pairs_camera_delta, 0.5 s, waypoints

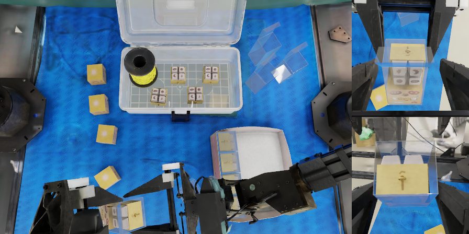R -75 170 434, -99 12 -1, -12 -97 19, 51. L -90 162 364, 52 10 85, 15 97 -20, 56. Camera 678, 0 -20 -98

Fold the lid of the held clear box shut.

R: position x=+0 y=+0 z=+0 rotation rx=-0.1 ry=+0.1 rz=+0.0 grip=-11 | L: position x=-23 y=-3 z=-14 rotation rx=+0.2 ry=-1.4 rz=+0.6 grip=-29
